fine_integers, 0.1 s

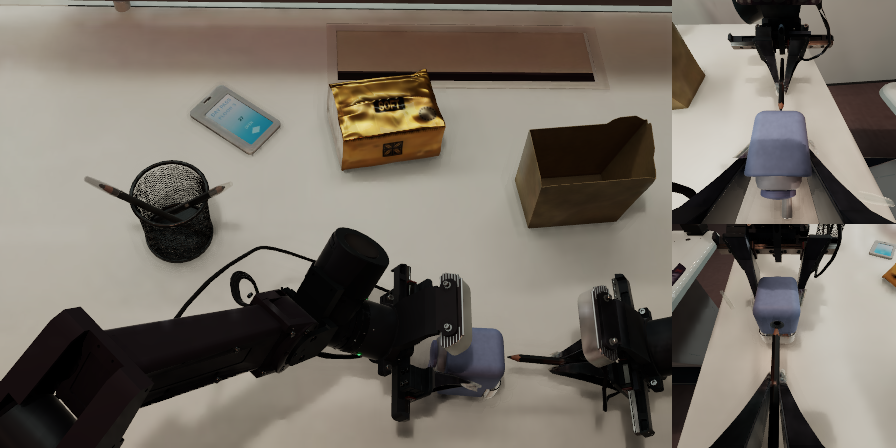R 338 -256 49, -1 79 -61, 100 0 -2, 6. L 338 -141 54, -1 -88 -48, -100 0 1, 57. Camera 27 4 866, 50 0 -87, 5 -100 3
33839,-25628,4918,-16741,-16672,-8021,615,33837,-14076,5392,15693,-15616,9193,5657

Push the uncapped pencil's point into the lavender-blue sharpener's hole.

33880,-25220,4739,-16755,-16681,-8069,0,33837,-14071,5395,15693,-15617,9193,4525
